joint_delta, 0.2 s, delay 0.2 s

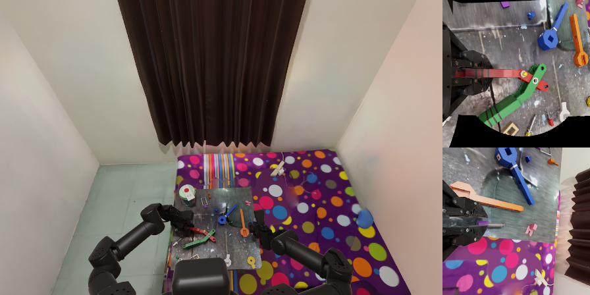R joints -48 -68 81 -108 -90 18 -31, 476 -266 35, 59 15 -79, 21 -98 -2, 16. L joints -47 39 -65 -85 2 20 -64, 444 94 24, -9 -50 -86, -98 17 0, 16. Camera -40 -46 1335, 65 -2 -76, 0 -100 2

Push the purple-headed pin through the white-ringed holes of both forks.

R420503416440163568316484 L500500500500500500500484
